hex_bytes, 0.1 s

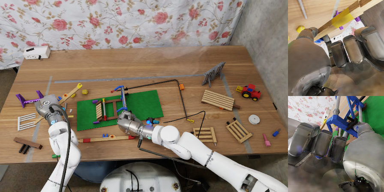R -91 836 468, -20 25 95, 98 10 18, 12, tips -39 -155 236, -39 -174 237, -19 -147 138, 2 -149 134, 22 -157 126. L -416 792 489, -31 89 34, -76 -45 48, 13, tips -67 158 223, -68 180 224, -35 155 127, -17 158 124, 2 165 116. Camera 896, 0 83 56, 100 0 0

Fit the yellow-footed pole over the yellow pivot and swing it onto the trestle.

800800800800800800FFF80080080080080080080080080080080080080080080078E7F37A277181F932FFF800800800800800800800800800800800800800800800
